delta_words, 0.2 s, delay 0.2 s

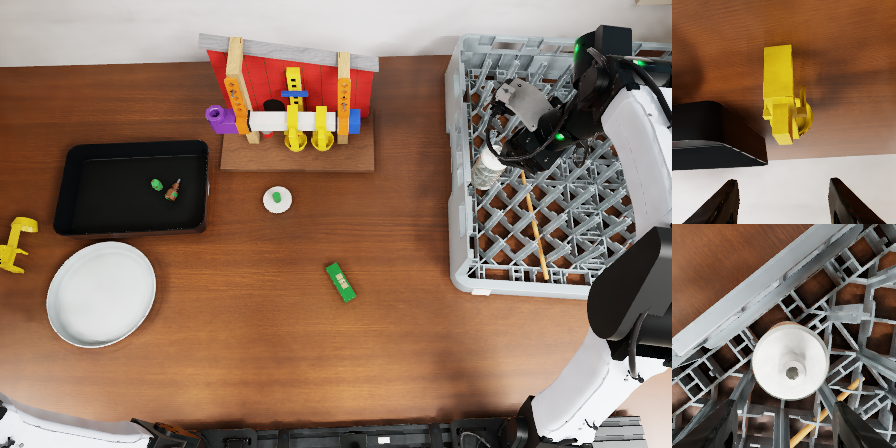R 291 646 382, -24 94 23, 67 -1 74, 46. L -577 694 200, 11 73 67, -98 -1 17, 44. Camera 792, 0 93 36, 100 0 0

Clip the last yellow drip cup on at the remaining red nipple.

R right 0 tipaway 0 open 1 L right 9 down 18 away 13 tipaway 0 open 1
